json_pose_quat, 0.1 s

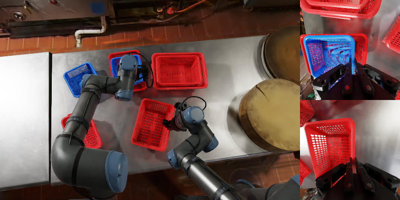R 421 -135 85, 5 21 -98, -25 -94 -21, 11. L 675 79 102, 14 2 -99, -98 -16 -14, 10. Camera 161 25 1255, 34 -5 -94, -2 -100 4
{"right": {"position": [0.421, -0.135, 0.085], "rotation": [0.106, -0.986, 0.130, -0.012], "gripper": 0.011}, "left": {"position": [0.675, 0.079, 0.102], "rotation": [0.053, -0.762, 0.644, -0.044], "gripper": 0.010}}

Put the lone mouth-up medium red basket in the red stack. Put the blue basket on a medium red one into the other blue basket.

{"right": {"position": [0.420, -0.135, 0.093], "gripper": 0.000}, "left": {"position": [0.675, 0.079, 0.110], "rotation": [0.053, -0.762, 0.644, -0.045], "gripper": 0.000}}
